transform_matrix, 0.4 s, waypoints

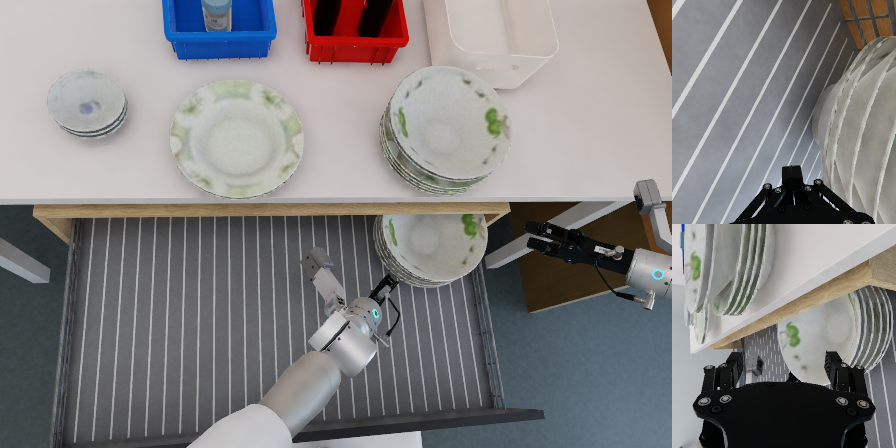R 364 -252 51, 45 73 -50, -8 -53 -84, 71. L 334 -65 -165, 48 -49 -73, 51 -52 68, 0. Camera 150 195 728, 32 -18 -93, -5 -98 17
right matrix: 0.888 -0.076 0.454 0.364 -0.421 -0.533 0.734 -0.252 0.186 -0.843 -0.505 0.051; gripper: 0.071
left matrix: 0.711 0.513 0.481 0.334 0.703 -0.518 -0.487 -0.065 0.000 0.684 -0.729 -0.165; gripper: 0.000

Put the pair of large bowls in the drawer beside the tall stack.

right matrix: 0.889 -0.073 0.451 0.378 -0.417 -0.534 0.736 -0.251 0.187 -0.842 -0.505 0.059; gripper: 0.067
left matrix: 0.738 0.465 0.489 0.328 0.674 -0.535 -0.509 -0.047 0.025 0.706 -0.708 -0.124; gripper: 0.002
